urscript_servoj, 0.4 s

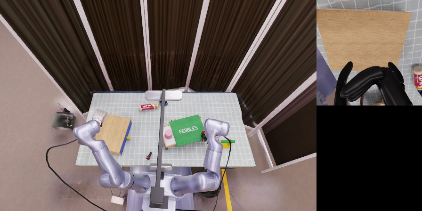R joints 97 -56 -48 -90 2 -27 55, 325 -320 145, 33 75 -57, 18 -65 -74, 15, tips -27 95 104, -48 109 131, -43 80 79, -55 82 65, -70 76 55. L joints -84 -48 57 -109 47 61 0, 411 432 230, -2 -18 -98, 99 -15 0, 70, tips 32 81 127, 50 136 140, 44 69 83, 55 73 67, 70 70 57. Camera -106 -2 1348, 51 3 -86, 4 -100 -1
servoj([1.6939, -0.9776, -0.8378, -1.5785, 0.0280, -0.4639, 0.9615]) # right
rq_move(216) # right
set_thumb([-0.027, 0.095, 0.104]) # right
set_index([-0.048, 0.109, 0.131]) # right
set_middle([-0.043, 0.080, 0.079]) # right
set_ring([-0.055, 0.082, 0.065]) # right
set_little([-0.070, 0.076, 0.055]) # right
servoj([-1.4733, -0.8321, 0.9941, -1.8991, 0.8135, 1.0716, 0.0083]) # left
rq_move(75) # left
set_thumb([0.032, 0.081, 0.127]) # left
set_index([0.050, 0.136, 0.140]) # left
set_middle([0.044, 0.069, 0.083]) # left
set_ring([0.055, 0.073, 0.067]) # left
set_little([0.070, 0.070, 0.057]) # left

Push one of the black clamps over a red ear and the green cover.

servoj([1.5615, -0.9201, -0.7973, -1.7252, 0.0185, -0.2712, 0.8830]) # right
rq_move(255) # right
set_little([-0.070, 0.077, 0.055]) # right
rq_move(74) # left
set_thumb([0.031, 0.082, 0.126]) # left
set_index([0.050, 0.137, 0.140]) # left
